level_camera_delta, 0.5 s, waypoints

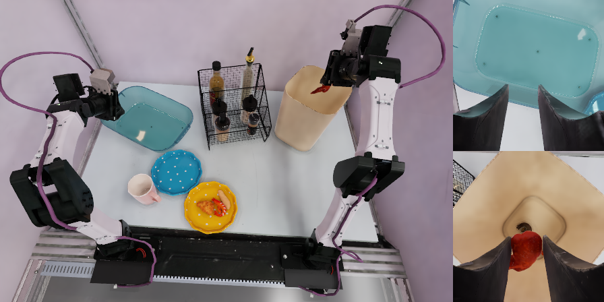R 348 545 608, -8 62 78, 100 9 4, 32. L -371 658 561, 23 59 77, 96 -1 -28, 30. Camera 864, 2 86 51, 100 -2 0

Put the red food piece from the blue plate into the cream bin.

R501496500502499499468 L500500500500500500499
